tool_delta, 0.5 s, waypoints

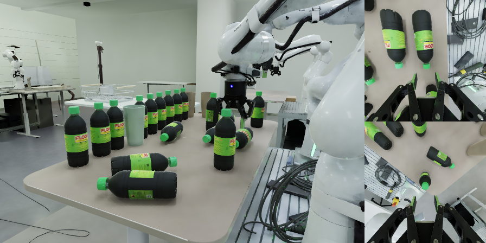R 406 46 1295, 2 100 2, -28 -1 96, 55. L 193 207 881, 4 100 7, 85 0 -53, 57. Camera 315, 0 22 98, 100 -1 0

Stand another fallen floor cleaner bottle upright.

R500500500500500500501 L493504519500500494499
